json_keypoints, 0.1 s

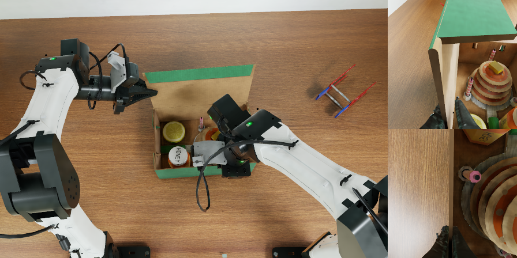R 224 -34 87, -3 24 -97, 100 7 -2, 2. L 380 136 191, 13 -92 -37, -99 -15 3, 9. Camera 17 12 867, 36 3 -93, 0 -100 -3
{"right": {"points": [227.7, -63.4, 203.5, 212.6, -35.1, 87.3, 235.0, -33.5, 86.9]}, "left": {"points": [365.2, 246.4, 235.5, 366.2, 133.7, 191.8, 394.5, 137.9, 191.1]}}

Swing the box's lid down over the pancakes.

{"right": {"points": [227.7, -63.4, 203.5, 213.8, -35.0, 87.3, 233.8, -33.6, 86.9]}, "left": {"points": [363.0, 241.9, 245.9, 362.9, 129.0, 203.3, 387.9, 131.1, 205.1]}}
